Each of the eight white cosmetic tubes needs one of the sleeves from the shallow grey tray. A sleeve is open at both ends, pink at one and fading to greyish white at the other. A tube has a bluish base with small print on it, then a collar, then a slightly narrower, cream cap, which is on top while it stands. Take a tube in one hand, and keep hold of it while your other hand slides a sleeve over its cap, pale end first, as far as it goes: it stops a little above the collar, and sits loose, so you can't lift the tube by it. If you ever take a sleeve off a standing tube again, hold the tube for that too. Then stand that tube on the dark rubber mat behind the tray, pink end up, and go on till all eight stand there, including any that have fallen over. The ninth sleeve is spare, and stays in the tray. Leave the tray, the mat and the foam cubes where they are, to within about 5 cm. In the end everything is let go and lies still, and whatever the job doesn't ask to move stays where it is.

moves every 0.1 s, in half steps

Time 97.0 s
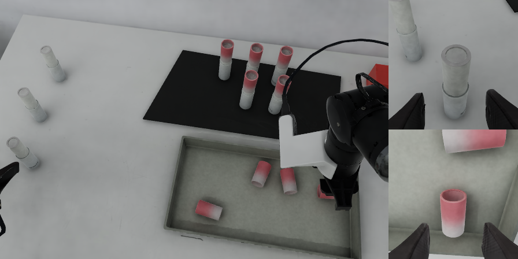C562 R560657307516599499507500600038 L419654315547548574585498447044

R506556497 L522542535
R508566497 L523550541
R510558498 L520546535
R508548499 L517536530
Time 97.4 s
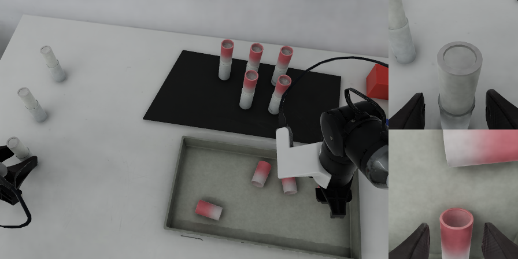C562 R560667306515599498506501600038 L423662321547547574585497448044

R506530499 L511520516
R504516499 L505508507
R504508499 L504500501
R504506497 L506498499
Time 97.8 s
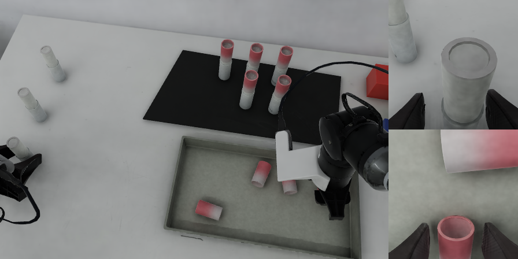C562 R560669306515599499506500600038 L423664323546548575586497449044

R504506497 L506498497
R504506497 L506500497
R502504500 L506498497
L504498497
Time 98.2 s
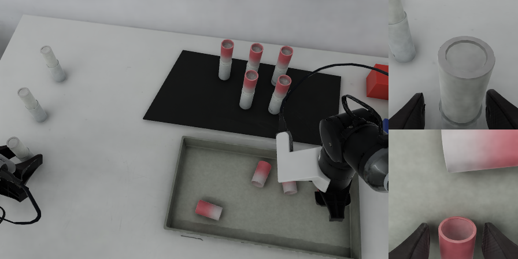C562 R561669306515599499506500600038 L424664323546548574586497448044

L504498497
L502496500
hold
hold
